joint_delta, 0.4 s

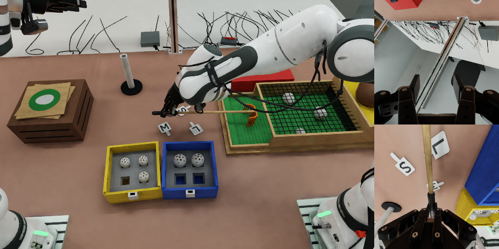R joints 24 37 29 -108 17 163 119, 441 65 106, 0 51 -86, -100 1 1, 17. L joints -2 -12 -8 -125 -78 143 -117, 616 311 473, 57 -68 -45, 51 73 -46, 50. Camera -195 7 869, 60 -4 -80, -7 -100 0

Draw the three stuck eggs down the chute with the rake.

R510515491505496514501483 L500500500500500500500499
